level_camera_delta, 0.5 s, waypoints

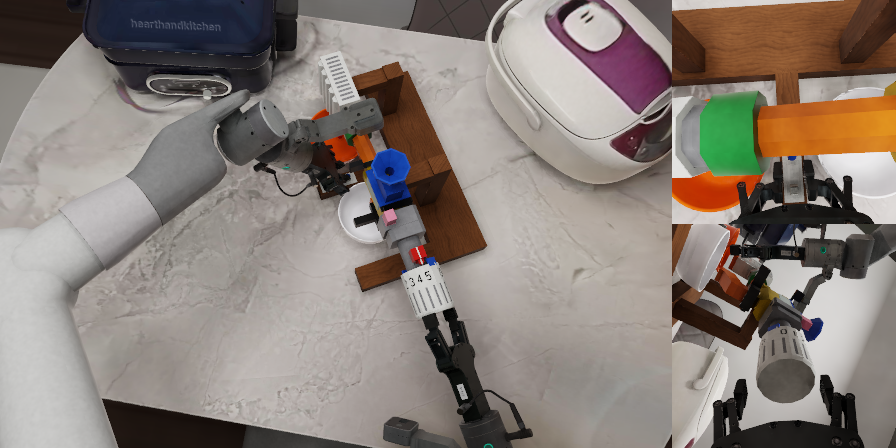R 150 772 105, -32 -8 94, -52 -81 -25, 69. L 6 875 380, 48 86 17, 33 0 -94, 20. Camera 949, 0 95 31, 100 0 0

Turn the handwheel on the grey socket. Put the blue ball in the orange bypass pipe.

R492495522498500500501 L509518503500500500501
